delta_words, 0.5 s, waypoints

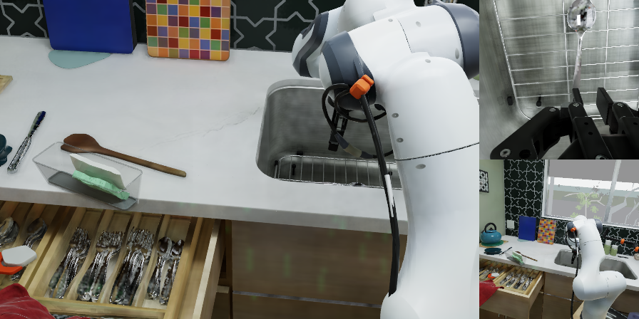R 224 830 1153, -9 100 3, -21 1 -98, 23. Camera 1002, 0 61 80, 100 0 0

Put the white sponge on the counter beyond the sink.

R left 85 up 129 near 63 tipaway 1 cw 3 tipright 3 open 6
